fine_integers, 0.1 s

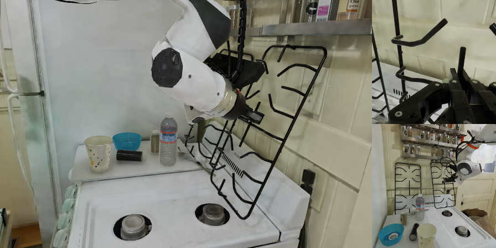R 728 -37 265, 87 25 -42, 23 -97 -10, 8. Camera 255 -537 460, 44 84 -32, 89 -45 5
72803,-3653,26482,-24727,-2126,-15555,764

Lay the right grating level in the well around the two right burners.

73029,-3782,26689,-24725,-2131,-15630,0
